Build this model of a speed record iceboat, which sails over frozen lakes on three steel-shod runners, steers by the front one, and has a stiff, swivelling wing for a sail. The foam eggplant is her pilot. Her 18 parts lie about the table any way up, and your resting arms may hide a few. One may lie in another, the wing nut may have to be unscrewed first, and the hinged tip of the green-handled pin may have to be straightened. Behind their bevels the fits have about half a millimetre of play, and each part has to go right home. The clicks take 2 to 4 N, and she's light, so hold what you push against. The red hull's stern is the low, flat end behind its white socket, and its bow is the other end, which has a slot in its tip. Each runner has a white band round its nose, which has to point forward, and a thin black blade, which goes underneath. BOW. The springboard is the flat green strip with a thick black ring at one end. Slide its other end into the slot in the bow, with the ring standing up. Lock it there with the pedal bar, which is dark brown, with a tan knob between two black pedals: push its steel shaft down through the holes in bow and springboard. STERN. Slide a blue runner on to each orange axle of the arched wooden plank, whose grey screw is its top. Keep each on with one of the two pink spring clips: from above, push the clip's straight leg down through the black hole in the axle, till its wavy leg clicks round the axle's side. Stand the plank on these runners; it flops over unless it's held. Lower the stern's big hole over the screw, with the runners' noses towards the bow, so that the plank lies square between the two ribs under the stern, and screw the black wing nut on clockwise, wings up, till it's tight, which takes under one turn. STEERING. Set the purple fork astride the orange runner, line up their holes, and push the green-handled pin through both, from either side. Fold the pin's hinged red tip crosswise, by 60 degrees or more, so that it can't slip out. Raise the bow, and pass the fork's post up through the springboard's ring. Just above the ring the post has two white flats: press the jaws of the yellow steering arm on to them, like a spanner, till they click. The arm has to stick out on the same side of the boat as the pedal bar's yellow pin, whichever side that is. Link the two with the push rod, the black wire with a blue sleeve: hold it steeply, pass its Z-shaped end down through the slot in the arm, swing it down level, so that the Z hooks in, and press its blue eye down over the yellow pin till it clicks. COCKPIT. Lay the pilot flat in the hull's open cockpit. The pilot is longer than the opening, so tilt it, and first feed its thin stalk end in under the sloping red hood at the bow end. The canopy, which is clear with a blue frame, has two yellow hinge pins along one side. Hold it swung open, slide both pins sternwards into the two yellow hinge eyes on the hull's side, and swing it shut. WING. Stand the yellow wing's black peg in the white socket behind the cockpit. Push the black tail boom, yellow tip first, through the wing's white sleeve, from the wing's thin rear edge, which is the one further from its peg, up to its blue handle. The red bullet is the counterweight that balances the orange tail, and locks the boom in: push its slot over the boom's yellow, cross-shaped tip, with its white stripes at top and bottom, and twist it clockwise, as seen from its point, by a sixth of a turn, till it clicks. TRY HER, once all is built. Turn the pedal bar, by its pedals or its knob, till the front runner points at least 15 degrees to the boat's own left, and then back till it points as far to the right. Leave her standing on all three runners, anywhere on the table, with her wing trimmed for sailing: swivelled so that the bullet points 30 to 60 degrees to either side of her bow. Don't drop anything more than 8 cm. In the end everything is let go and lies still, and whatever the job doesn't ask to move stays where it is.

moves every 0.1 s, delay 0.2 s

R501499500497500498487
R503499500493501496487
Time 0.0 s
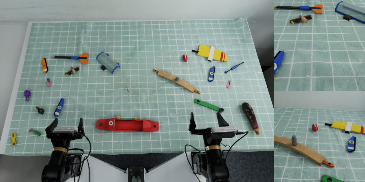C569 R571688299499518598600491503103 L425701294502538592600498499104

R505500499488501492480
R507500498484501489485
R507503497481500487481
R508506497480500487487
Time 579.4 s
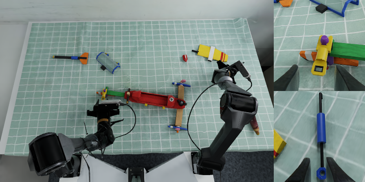C569 R626722366559565549551518416016 L458712319484551585598516508035

R499497494
R499497496
R499498498
hold
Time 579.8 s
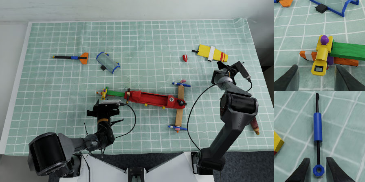C569 R626721365560565548550517415016 L458712319484551585598516508035

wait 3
R503503502
R505505504
R508508508
R510511510
R511511511
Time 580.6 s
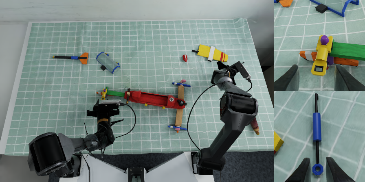C569 R626721365560565547550516415016 L458712319484551585598516508035

R509509508
R507508508
R507508509
R507508509
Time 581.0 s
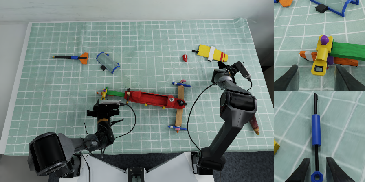C569 R629724366561564547549515414016 L458712319484551585598516508035

R506508508
R506507508
R506507508
R504506507
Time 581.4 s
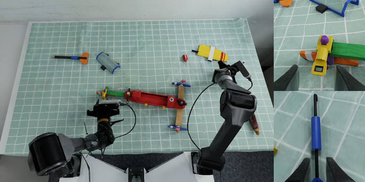C569 R630726368561564547549515414016 L458712319484551585598516508035

R503505506
R502504505
R502503505
R502503505
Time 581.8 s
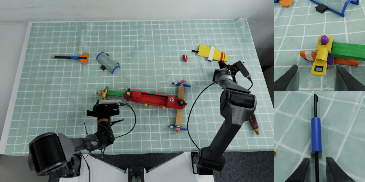C569 R631726368561564547549515414016 L458712319484551585598516508035

R502503505
R501503503
R501502502
hold
hold
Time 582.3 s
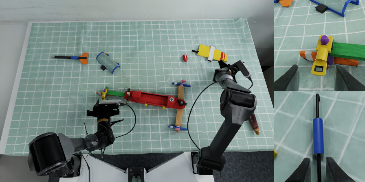C569 R631727369560565547550516415016 L458712319484551585598516508035

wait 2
R497497497
R494494495
R488487496501498501500
R482479498504497502500
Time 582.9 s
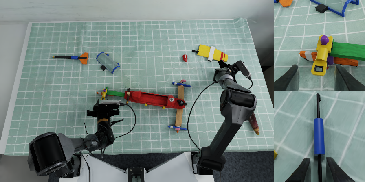C569 R631727369560565548550517415016 L458712319484551585598516508035

R479474512509493505500
R477472524513489508500
R476472532514486510506
R476471535514485511506
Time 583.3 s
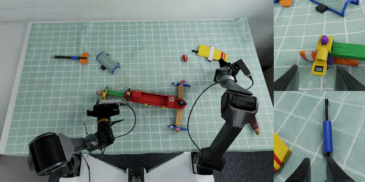C569 R626720372554563556554525420016 L458712319484551585598516508035

R479470533512484512505
R479470529510484513500
R482475520504484514500
R484479513500484515500
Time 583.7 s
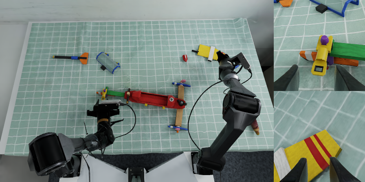C569 R620714382536561570560542432023 L458712319484551585598516508035

R493488501492488514500
R501495490486492513500
R513505477480498509500
R521512469478501507500
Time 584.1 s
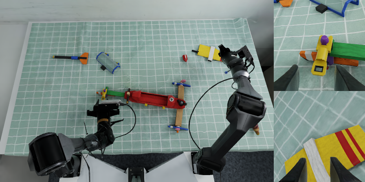C569 R616709386511568572563551441023 L458712319484551585598516508035

R526516467479506504500
R527514469481507502500
R522511475485507500500
R519509481489506499500
